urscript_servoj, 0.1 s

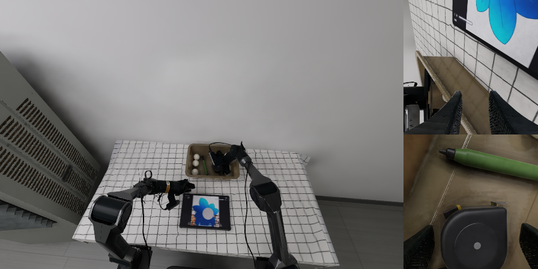R joints 20 140 -118 22 61 -109, 480 -54 31, 8 38 -92, 86 44 25, 79. L joints -9 99 -40 90 -48 50, 305 86 99, 28 -78 -57, -12 56 -82, 24. Camera -44 13 936, 65 4 -76, 8 -100 1
servoj([0.3457, 2.4510, -2.0605, 0.3855, 1.0631, -1.9041]) # right
rq_move(53) # right
servoj([-0.1499, 1.7264, -0.6901, 1.5680, -0.8402, 0.8787]) # left
rq_move(194) # left

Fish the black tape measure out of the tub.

servoj([0.3447, 2.4475, -2.0502, 0.3869, 1.0536, -1.9013]) # right
rq_move(69) # right
rq_move(195) # left
